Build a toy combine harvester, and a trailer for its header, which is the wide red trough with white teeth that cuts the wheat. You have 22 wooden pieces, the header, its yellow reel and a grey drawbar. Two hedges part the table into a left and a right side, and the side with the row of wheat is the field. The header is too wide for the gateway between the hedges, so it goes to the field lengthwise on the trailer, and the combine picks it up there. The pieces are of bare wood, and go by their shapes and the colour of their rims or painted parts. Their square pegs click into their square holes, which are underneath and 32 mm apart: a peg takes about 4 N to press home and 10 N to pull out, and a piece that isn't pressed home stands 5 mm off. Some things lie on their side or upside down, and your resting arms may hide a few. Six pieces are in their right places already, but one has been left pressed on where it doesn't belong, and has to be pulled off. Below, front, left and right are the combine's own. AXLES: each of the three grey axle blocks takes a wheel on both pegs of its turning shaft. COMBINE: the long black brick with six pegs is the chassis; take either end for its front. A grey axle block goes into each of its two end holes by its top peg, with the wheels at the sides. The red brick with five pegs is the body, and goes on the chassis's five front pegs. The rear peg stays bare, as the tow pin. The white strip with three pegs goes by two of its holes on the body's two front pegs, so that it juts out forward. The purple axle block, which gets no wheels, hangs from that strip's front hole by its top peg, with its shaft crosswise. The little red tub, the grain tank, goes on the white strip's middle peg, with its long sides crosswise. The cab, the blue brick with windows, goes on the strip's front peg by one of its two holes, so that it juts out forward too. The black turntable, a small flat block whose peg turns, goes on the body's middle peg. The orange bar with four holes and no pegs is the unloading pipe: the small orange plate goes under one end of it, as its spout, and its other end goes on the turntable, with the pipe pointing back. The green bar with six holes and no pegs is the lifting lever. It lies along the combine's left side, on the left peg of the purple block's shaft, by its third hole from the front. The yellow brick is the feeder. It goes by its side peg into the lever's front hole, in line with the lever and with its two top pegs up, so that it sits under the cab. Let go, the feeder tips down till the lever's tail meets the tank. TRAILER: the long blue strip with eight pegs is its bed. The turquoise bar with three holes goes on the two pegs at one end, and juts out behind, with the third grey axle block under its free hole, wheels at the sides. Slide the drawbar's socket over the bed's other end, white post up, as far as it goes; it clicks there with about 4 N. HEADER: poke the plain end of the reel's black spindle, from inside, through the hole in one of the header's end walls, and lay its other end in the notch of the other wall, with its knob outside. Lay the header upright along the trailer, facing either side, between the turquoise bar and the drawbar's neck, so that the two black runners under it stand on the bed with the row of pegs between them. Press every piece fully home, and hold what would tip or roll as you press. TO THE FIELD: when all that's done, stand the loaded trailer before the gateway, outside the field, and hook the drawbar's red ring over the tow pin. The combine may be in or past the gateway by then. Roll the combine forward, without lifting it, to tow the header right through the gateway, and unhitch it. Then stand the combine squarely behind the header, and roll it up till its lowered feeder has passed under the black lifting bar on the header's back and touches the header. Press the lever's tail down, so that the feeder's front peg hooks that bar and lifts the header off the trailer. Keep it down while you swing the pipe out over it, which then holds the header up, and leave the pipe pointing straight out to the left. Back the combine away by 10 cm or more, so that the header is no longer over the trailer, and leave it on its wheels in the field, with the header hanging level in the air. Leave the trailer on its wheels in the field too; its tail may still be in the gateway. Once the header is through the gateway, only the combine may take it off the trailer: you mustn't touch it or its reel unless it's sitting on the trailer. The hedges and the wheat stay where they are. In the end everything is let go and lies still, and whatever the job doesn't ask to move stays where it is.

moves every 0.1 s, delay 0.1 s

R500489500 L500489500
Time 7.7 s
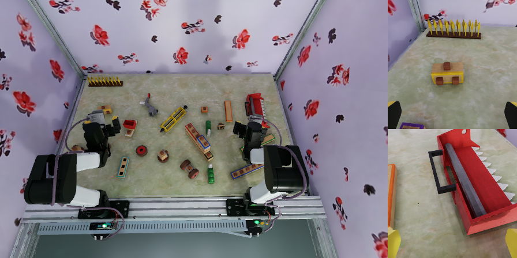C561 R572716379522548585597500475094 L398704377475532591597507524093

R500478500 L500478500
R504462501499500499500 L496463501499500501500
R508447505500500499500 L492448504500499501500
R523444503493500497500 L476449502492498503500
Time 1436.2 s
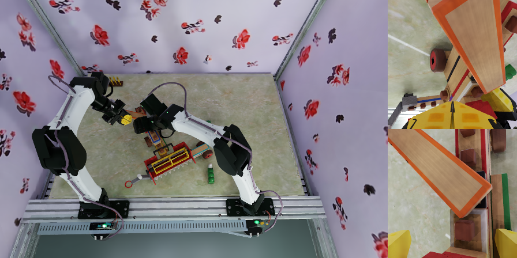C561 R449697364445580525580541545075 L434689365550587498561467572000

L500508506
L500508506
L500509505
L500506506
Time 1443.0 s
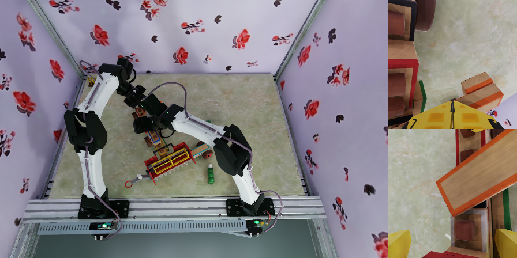C561 R449697364445580525580541545075 L450694390550587502561464570000

L503508503497499500500
L503504502
hold
L501498499
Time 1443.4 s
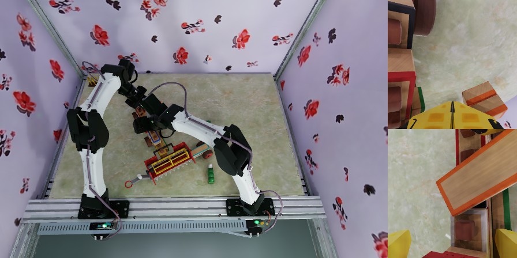C561 R449697364445580525580541545075 L451696391550587500561465571000

hold
hold
hold
hold
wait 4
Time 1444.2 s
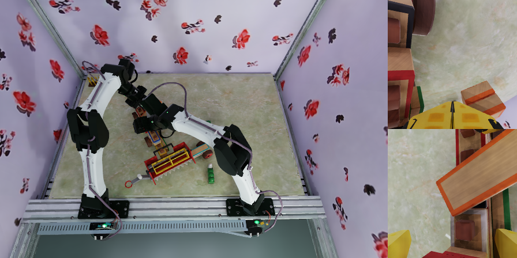C561 R449697364445580525580541545075 L451696391550587500561465572000

hold
hold
R501499500
R502498499
R503496499
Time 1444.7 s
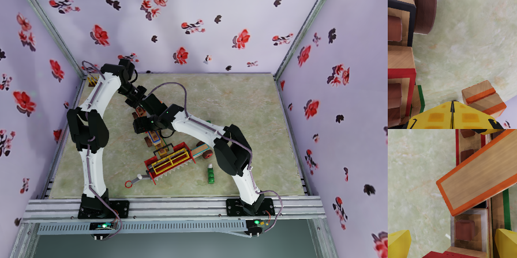C561 R449697364445580525580541545075 L451696391550587500561466572000

R505495498
R506494497
R508495497
R510495496
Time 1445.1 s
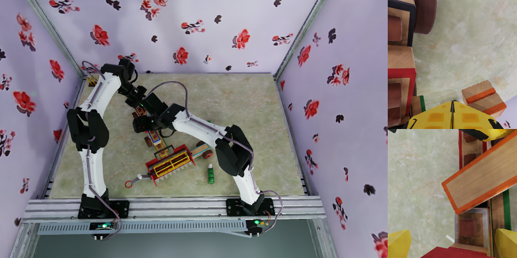C561 R449694364443578526579542545075 L451696391550587500561466572000

R512496495
R517491493
R521486491498500497500
R522486491498500497500
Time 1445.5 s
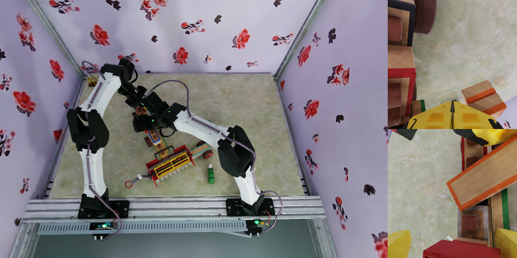C561 R450691363443578527579542545075 L451696391550587500561466572000

R522488491498500497500
R517496493498500497500
R514503494497500496500
R511508495497499496500
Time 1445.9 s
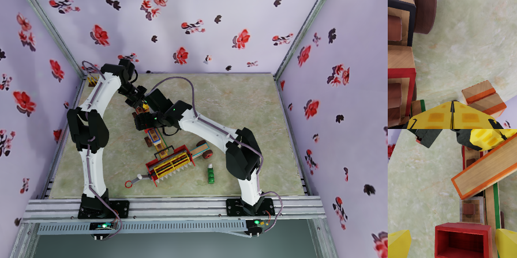C561 R453685362442577528578543545075 L451696391550587500561466572000

R511510496497499495500
R510509497497499496500
R510509497497499496500
R509508497498499497500
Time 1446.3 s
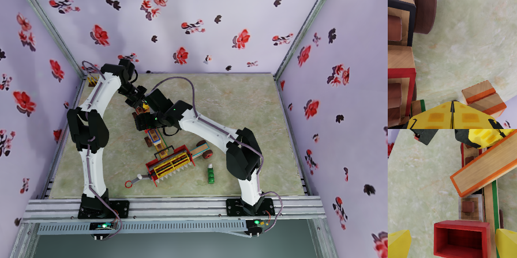C561 R453685362443577527579542545075 L451696391550587500561466572000

R509508497498499497500
R509508497498499497500
R508506497498499497500
R508506497498499497500
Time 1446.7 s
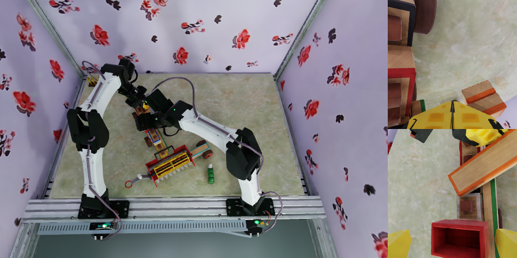C561 R454686362443578527579542545075 L451696391550587500561466572000

R508506497498499497500
R508506497498499497500
R508506497498499497500
R508506497498499497500
R507505498498499497500
R506504498
R503502498
R501501498
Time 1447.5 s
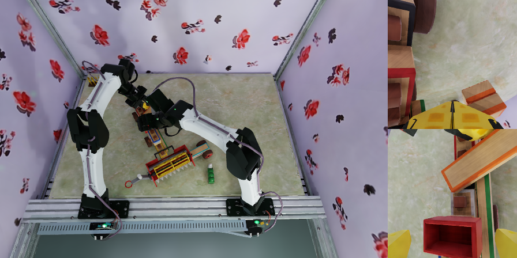C561 R455687361445580526580541544075 L451696391550587500561466572000

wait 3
L502500500
L504500499
L507500499
L509500498
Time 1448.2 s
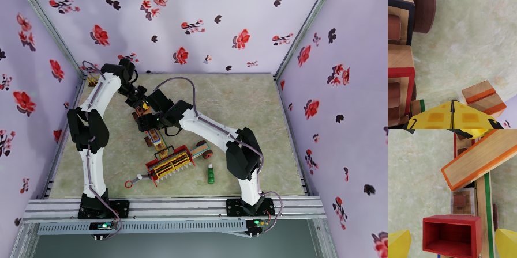C561 R456688361445580525580541545075 L452696391550587500561466572000

L509500499
L509501499
L509501500
L509501500
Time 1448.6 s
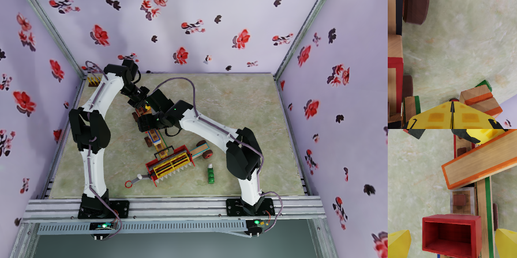C561 R456688361445580525580540545075 L454696390550587499561466572000

L509501500
L508501499
L505501500
L502501500
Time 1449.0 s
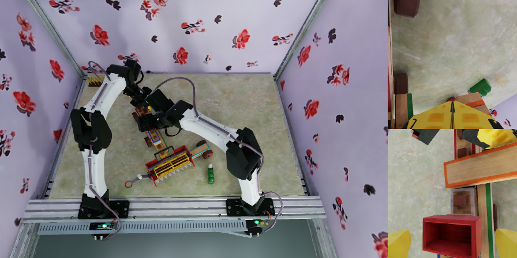C561 R456688361445580525580541545075 L457696389550587498561466572000

hold
hold
hold
L501500499
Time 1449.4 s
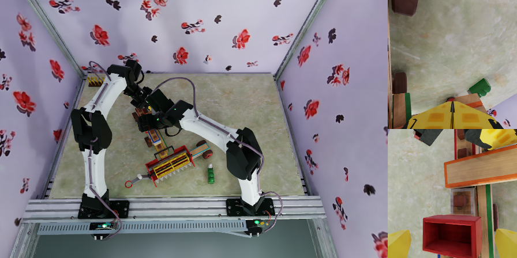C561 R456688361445580525580541545075 L457696389550587498561466572000

L502500499
L503497498502500500500
L503496498
L502495498
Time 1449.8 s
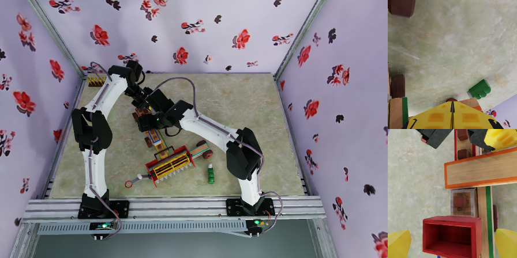C561 R456688361445580525580541545075 L458697389550587498561467572000

L500492499
L499492500
L498492500
L498492500
L498492499
L498491499
L498491499
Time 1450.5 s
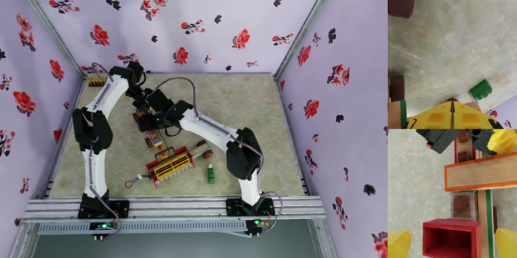C561 R456688361445580525580541545075 L459698389550587498561467572000

L498491500
L498491500
L498491500
L498491500
L498491500
R512491504501501499500 L498492501
R523482508502502497500 L497494503502500500500
R524480509502503497500 L497495504
R532479511502504496500 L496497506501500500500
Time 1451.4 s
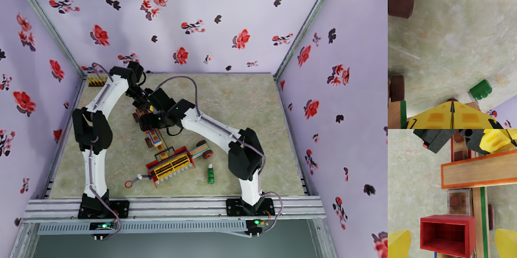C561 R459686361447581525581539544075 L459698389550587498561467572000

R535480512503504495500 L496498508
R541479513503504494500 L496499510500500500500
R531483512503503495500 L497502507
R534485510503503494500 L495505506
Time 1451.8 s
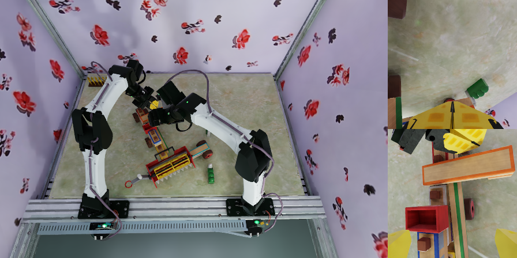C561 R469680364450582527583536541075 L459695391551586501560464571000

R536488509503503493500 L494510504495500501500
R544486510503504492500 L493510505495501501500
R535487509503504494500 L493510504496501501500
R537491506503503493500 L492506503496501501500
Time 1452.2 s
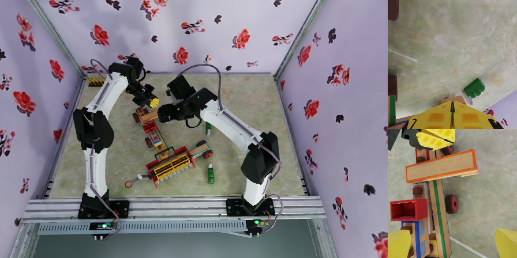C561 R480676366455584530586532540075 L460694392551586501560464571000

R539495503502503491500 L492503503496500501500
R547496503501504490500 L492500505497500500500
R538498503501504491500 L492504503496501501500
R538499500500503491500 L492503501495501501500
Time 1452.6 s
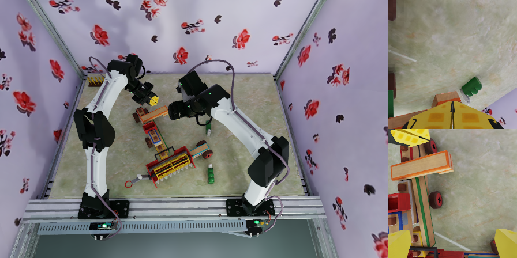C561 R491673367459585533588528538075 L459691393551586502560463571000

R540500497500503490500 L492501500495501501500
R548500496499504489500 L492498499495501501500
R539500498500504491500 L492500499495501501500
R538499495499503491500 L492502498495501501500
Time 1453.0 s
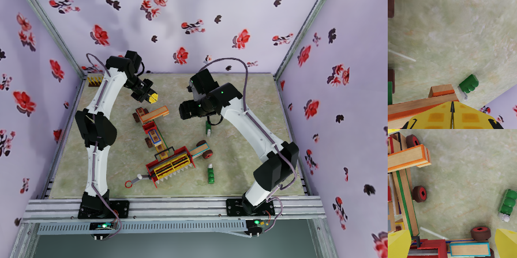C561 R502671366466587534591522535075 L459687394551586502560463570000

R540502492498503490500 L492505497495501501500
R547502490498504489500 L492504498496501500500
R538502492498503491500 L493505499496501500500
R537502490498503491500 L493504501498501500500
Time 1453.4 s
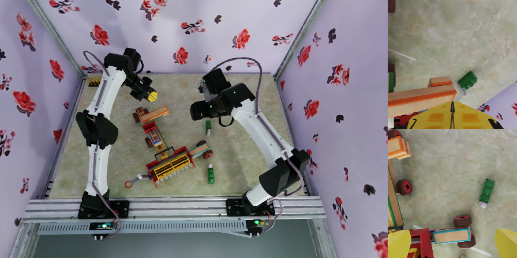C561 R513669364472589535593517532075 L459684393551586502560463570000

R539504488497503490500 L493504501498501500500
R547505484496504489500 L493502501499501499500
R537504488497503491500 L494502501
R536504485497502491500 L494504501
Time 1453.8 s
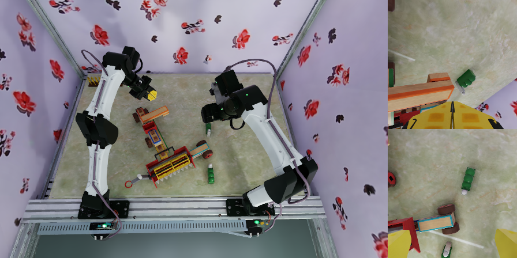C561 R524668360478591535595512529075 L459682393551586503560462570000

R534507483496502491500 L494505501
R537509482495503490500 L494505501
R534507483496503491500 L494505501
R524505489497502492500 L494505501
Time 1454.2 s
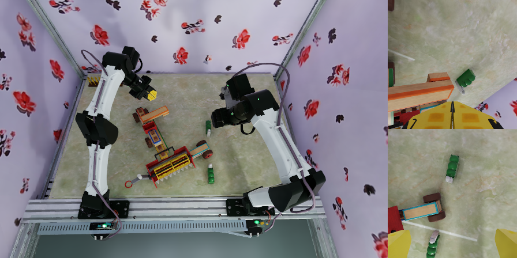C561 R534668355483593533596508526075 L459682393552586503560462570000

R520508491497501493500 L494505501
R517511492496501494500 L494505501
R518512492496502494500 L494505501
R516510493497502494500 L496505500
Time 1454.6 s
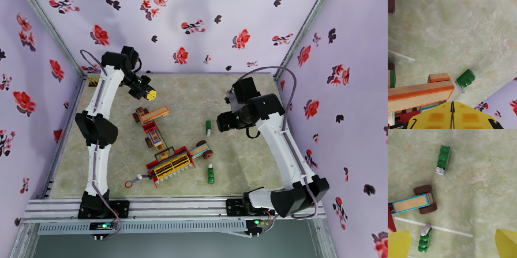C561 R538670352486594532596505526075 L458682394552585503560461570000

R515508494498502495500 L498505499
R514508495498502495500 L499505499
R514508496497502495500 L499505499
R513508496497502495500 L499505499
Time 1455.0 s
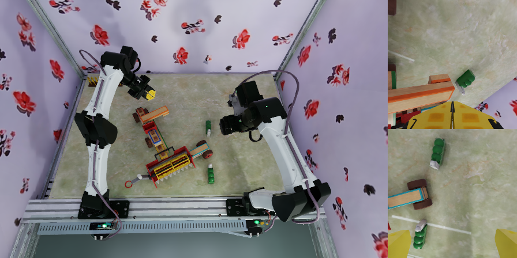C561 R541671350488594531597504525075 L457682394552585503560461570000

R512507497497501495500 L499505499
R510506497498501495500 L499505499
R509504499498501496500 L499505499
R508504499498502496500 L499505499
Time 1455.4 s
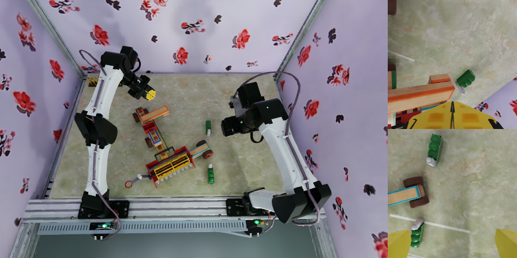C561 R543672349489594531597503525075 L457682394552585503560461570000

R507504500498502496500 L499505499
R506504500498502497500 L499505499
R506504500498502497500 L499505499
R506504500498502497500 L499505499
R506504500498502497500 L499505499
R506504500498502497500 L499505499
R506504500498502497500 L499505499
R506504500498501497500 L499505499
R504504499498501497500 L499505499
